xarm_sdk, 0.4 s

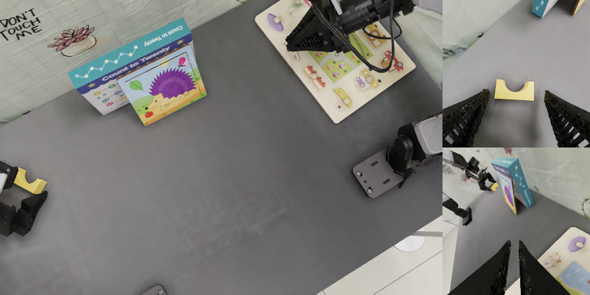R 279 -211 133, 23 82 -53, 73 -50 -46, 16. L 322 354 29, 33 -55 -77, -83 -56 4, 91. Camera 66 62 801, 17 -10 -98, -50 -86 0
right.set_servo_cartesian([278.8, -211.1, 133.0, -139.2, -45.4, 23.9])
right.set_gripper_position(143)
left.set_servo_cartesian([322.4, 353.6, 29.3, 176.8, -39.5, -53.8])
left.set_gripper_position(827)

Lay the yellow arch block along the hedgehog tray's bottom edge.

right.set_servo_cartesian([274.6, -214.0, 138.3, -141.6, -44.8, 25.6])
right.set_gripper_position(144)
left.set_servo_cartesian([331.8, 347.7, 21.9, 179.6, -42.2, -57.1])
